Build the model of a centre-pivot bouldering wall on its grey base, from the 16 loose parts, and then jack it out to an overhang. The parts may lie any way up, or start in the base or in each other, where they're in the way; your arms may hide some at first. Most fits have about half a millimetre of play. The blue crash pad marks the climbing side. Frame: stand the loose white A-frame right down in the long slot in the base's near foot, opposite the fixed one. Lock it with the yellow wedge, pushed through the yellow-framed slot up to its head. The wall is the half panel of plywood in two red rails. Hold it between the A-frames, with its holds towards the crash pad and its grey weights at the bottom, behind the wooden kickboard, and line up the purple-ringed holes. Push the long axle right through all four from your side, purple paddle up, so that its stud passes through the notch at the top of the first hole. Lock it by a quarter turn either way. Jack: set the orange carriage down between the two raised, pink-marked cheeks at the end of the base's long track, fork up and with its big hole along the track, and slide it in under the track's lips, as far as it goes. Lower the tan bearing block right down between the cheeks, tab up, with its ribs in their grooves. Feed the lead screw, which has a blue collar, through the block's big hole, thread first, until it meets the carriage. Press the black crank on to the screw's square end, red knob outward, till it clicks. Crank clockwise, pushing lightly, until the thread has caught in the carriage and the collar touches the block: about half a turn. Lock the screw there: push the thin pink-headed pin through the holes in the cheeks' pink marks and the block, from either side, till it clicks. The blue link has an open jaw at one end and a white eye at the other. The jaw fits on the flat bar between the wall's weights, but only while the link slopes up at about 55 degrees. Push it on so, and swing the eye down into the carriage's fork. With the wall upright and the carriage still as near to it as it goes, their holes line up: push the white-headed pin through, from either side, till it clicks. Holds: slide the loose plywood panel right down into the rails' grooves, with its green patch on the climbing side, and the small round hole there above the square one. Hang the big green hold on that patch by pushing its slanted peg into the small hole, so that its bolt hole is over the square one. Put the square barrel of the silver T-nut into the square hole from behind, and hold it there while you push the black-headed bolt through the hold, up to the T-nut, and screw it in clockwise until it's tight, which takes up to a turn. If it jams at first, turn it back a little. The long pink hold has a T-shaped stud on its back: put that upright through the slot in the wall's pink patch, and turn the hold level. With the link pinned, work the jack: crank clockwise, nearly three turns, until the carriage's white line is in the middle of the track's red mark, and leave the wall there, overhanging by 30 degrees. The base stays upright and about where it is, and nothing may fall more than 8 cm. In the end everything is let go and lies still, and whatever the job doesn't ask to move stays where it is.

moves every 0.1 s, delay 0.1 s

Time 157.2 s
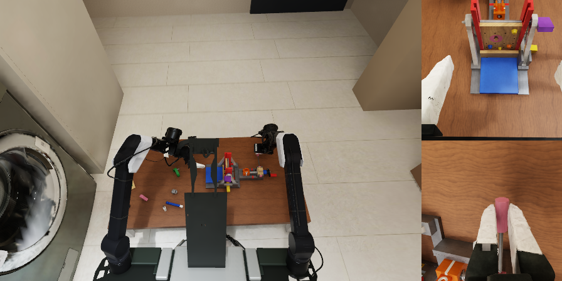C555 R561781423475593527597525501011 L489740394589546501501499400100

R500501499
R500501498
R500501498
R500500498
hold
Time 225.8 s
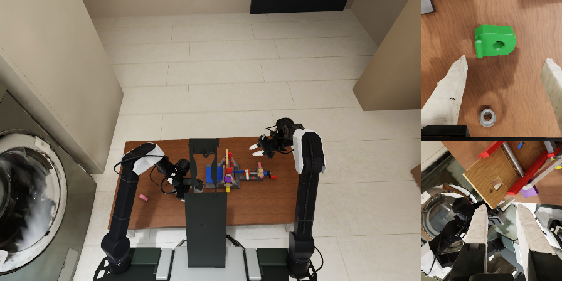C555 R543731394428568514550564442027 L470776361547587487477498403072

L491508503504499484500
L498514500502500491500
L502516497
L504509498
L502503499
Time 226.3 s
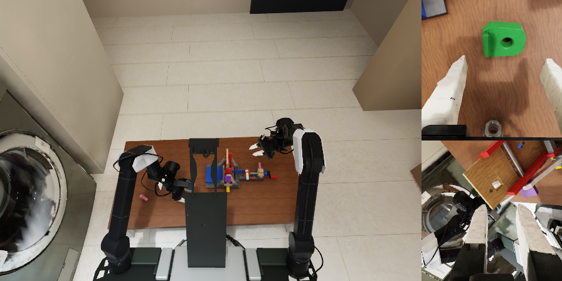C555 R543731394428568514550564442027 L469781362559580490478505403072

L502500500
L502500500
L502500500
L502500500
L502500500
hold
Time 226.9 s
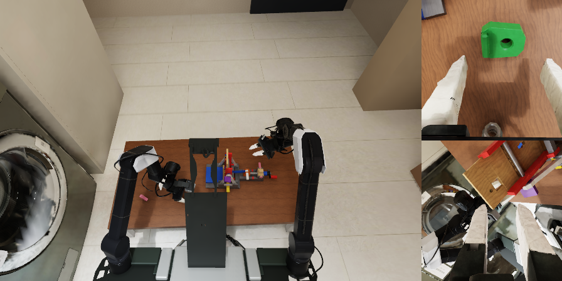C555 R543731394428568514550564442027 L469781362559580491478505403072

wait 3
L503505500
L505510499
L508517498
L510521498
L508518498
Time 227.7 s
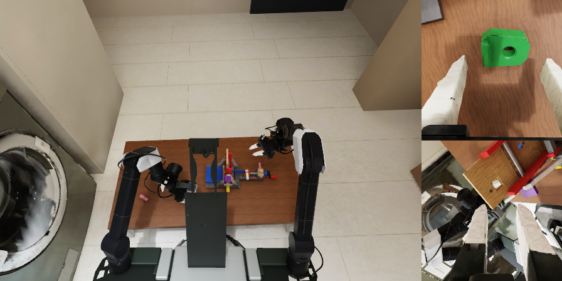C555 R543731394428568514550564442027 L473786362560580491478505403072

L506514498
L503507500500500500460
L501502500500500500460
L500500500500500500460
L500499501500500500460
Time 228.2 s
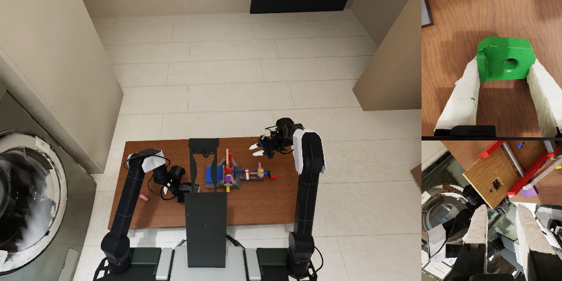C555 R543731394428568514550564442027 L474790361560580490478505403047

L500499501501500500460
L499500500501500500460
L499500500
L499500499
hold
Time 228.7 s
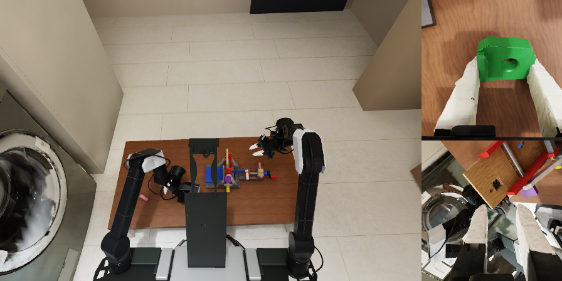C555 R543731394428568514550564442027 L474790362560579491478506403047

hold
L500492499
L499485499
L504472505502500498490
L507464510504501496490
L517462523511505488490
L525464534517507482490
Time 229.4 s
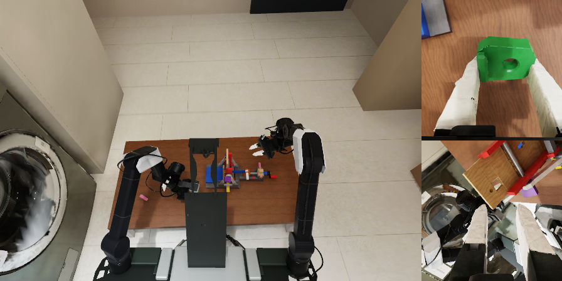C555 R543731394428568514550564442027 L476780363563577492476510403047

L527468540522508479490
L526470539525509478490
L522469538527509479490
L519469534527509480490
L516467531529510480490
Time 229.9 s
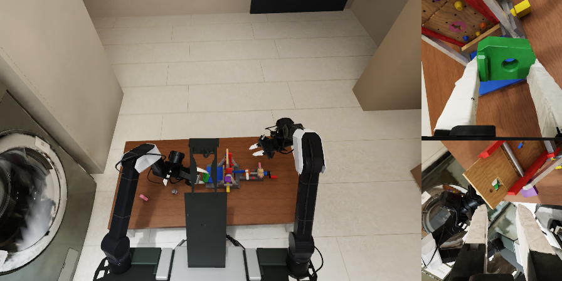C555 R543731394428568514550564442027 L491761382590544504474561425047

L513466529531510481490
L509467524532510482490
L508468520533510483490
L506474514531509485490
L506479510530508486490
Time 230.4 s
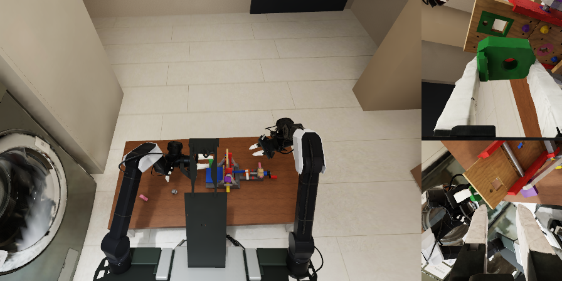C555 R543731394428568514550564442027 L497743392600510500491596475047

L513492506522506490490
L520504503515504494490
L522508499507503497490
L520508498502502498490
L516506500
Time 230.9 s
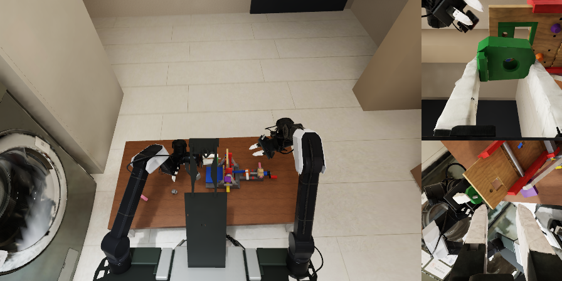C555 R543731394428568514550564442027 L504743393600500495500600498047

L513505500
L508503500
L503501500
hold
hold
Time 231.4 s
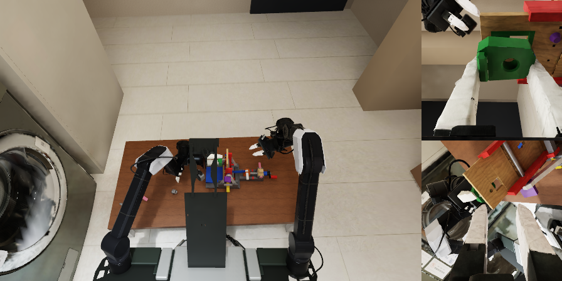C555 R543731394428568514550564442027 L508745393600499494501600499047

L496499502500499501490
L492498503500498501490
L494498502
L497498502
L502500501
L505502501
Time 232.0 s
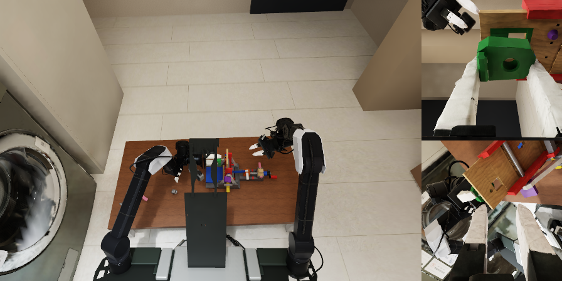C555 R543731394428568514550564442027 L507745393600500496500600498047

L504502500
L503501499
hold
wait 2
L502501500
L502501500
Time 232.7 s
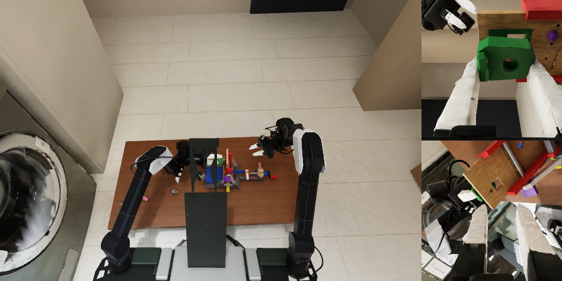C555 R543731394428568514550564442027 L508745393600500496500600498047

L503501500
L504501500
L504502500
L504502500
L504502499
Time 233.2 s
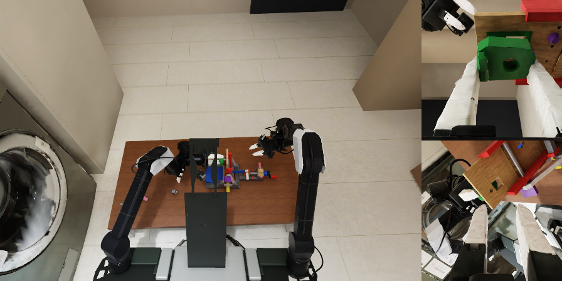C555 R543731394428568514550564442027 L510746394600500496500600499047

L504502499
L504502499
L504502499
L505503499
L505503499
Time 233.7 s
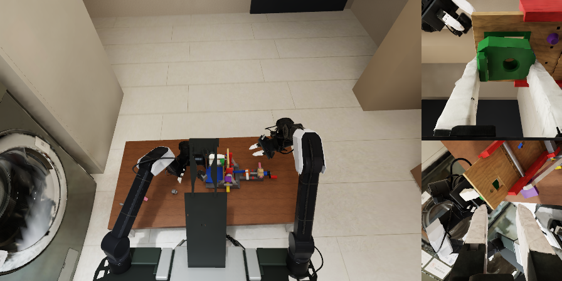C555 R543731394428568514550564442027 L511746394600500496500600499047

L504503498
L504503498
L504503499
L504503498
L504503498
L504503499
L504503499
L504503498
L504503498
L504503498
L504503498
L504503498
L504503498
L503501498499499501490
L501499499499498502490
L503499498499497503490
L504499497499498503490
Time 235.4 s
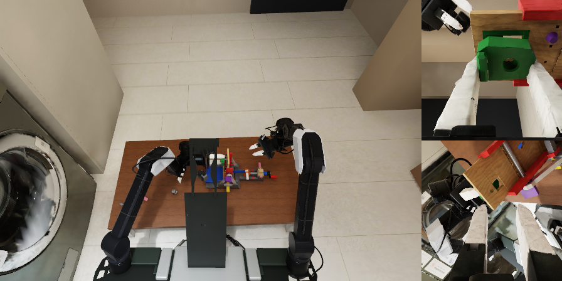C555 R543731394428568514550564442027 L511746394600501498499600499047

L503501496
L502503497
L504499499
L505497500
L505499499
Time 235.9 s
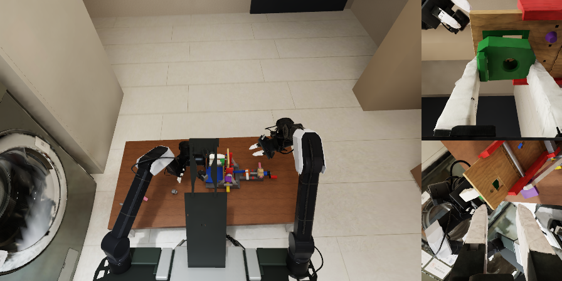C555 R543731394428568514550564442027 L511746394600503499497600498047

L506501498
L507501498
L507502498
L507502498
L507502498
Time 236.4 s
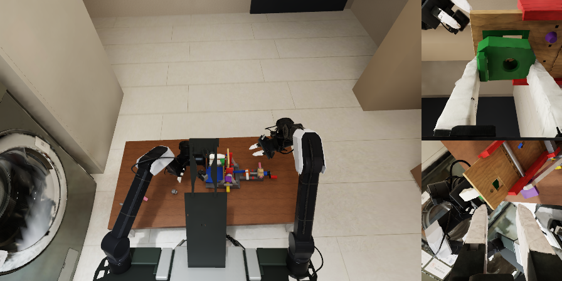C555 R543731394428568514550564442027 L511746394600503498497600498047

L507502497
L507501498
L507502497
L507502497
L507502497
L506502497
L507502497
L507502497
L506502497
L506502497
L507502497
L496496498
L485490498
L487493498
L492495502
L501501501
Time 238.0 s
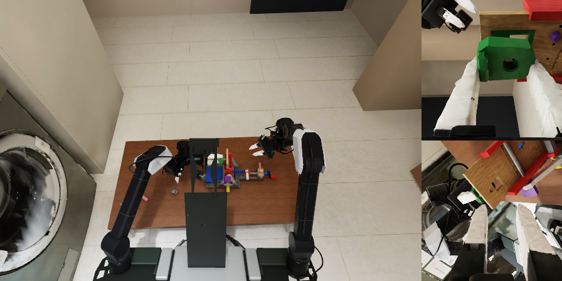C555 R543731394428568514550564442027 L508744393600503499497600498047

L506504500
L505503500
L503502499
hold
hold
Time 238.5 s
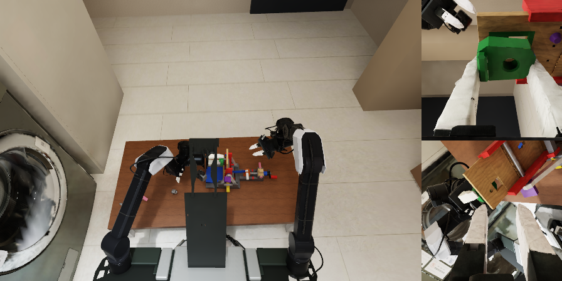C555 R543731394428568514550564442027 L510745393600503499497600498047

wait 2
L500501500
L499501499
L499501500
L499501501500501498490
hold
L499503500
L498501501500500499490
L498501501
L500502500
